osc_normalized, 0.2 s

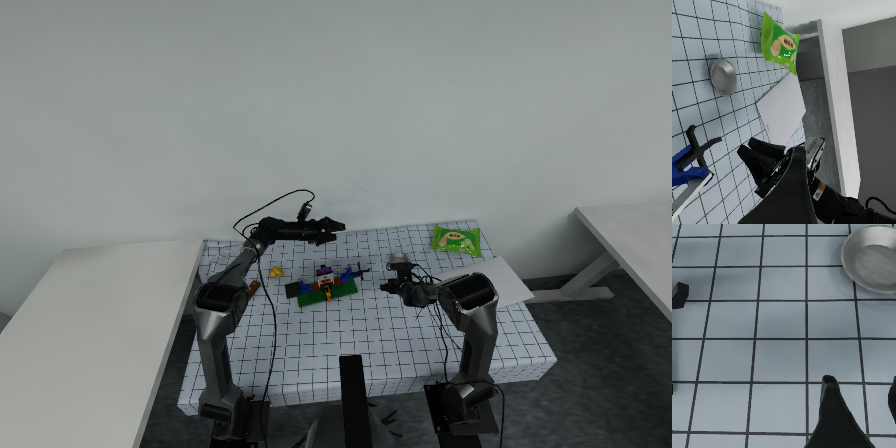R 377 -214 79, 64 3 -77, 0 -100 -4, 31. L 447 -2 311, 20 -92 -34, -21 -38 90, 68. Camera -113 7 984, 66 -1 -75, -5 -100 -3

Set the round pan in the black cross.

[0.129, -0.089, -0.024, 0.021, 0.166, 0.036, -0.45, 0.000, 0.000, 0.000, 0.000, 0.000, 0.000, -0.36]
